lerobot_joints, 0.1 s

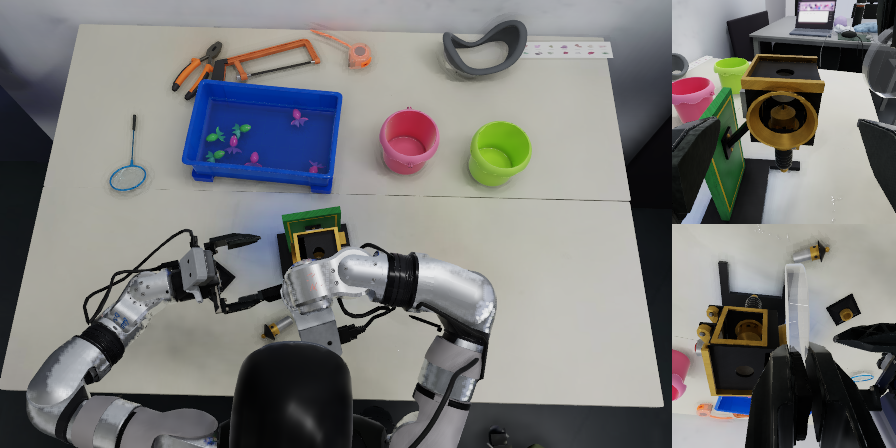R joints -116 -41 67 -11 12 -23 92, 210 12 279, 15 9 -98, -34 94 3, 9. L joints -41 81 -56 -10 -71 -26 -42, 265 82 233, 27 -96 -7, -96 -27 -2, 82. Camera 24 -32 1079, 35 0 -94, 2 -100 1
{"right_j1.pos": -116.3, "right_j2.pos": -40.8, "right_j3.pos": 67.1, "right_j4.pos": -11.4, "right_j5.pos": 12.3, "right_j6.pos": -23.2, "right_j7.pos": 91.6, "right_grip.pos": 11, "left_j1.pos": -40.6, "left_j2.pos": 81.4, "left_j3.pos": -55.7, "left_j4.pos": -9.9, "left_j5.pos": -71.1, "left_j6.pos": -26.5, "left_j7.pos": -41.9, "left_grip.pos": 99}

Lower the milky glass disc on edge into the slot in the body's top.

{"right_j1.pos": -135.7, "right_j2.pos": -35.2, "right_j3.pos": 85.4, "right_j4.pos": 6.7, "right_j5.pos": 22.2, "right_j6.pos": -34.3, "right_j7.pos": 91.9, "right_grip.pos": 0, "left_j1.pos": -40.6, "left_j2.pos": 81.4, "left_j3.pos": -55.7, "left_j4.pos": -9.9, "left_j5.pos": -71.1, "left_j6.pos": -26.5, "left_j7.pos": -41.9, "left_grip.pos": 100}
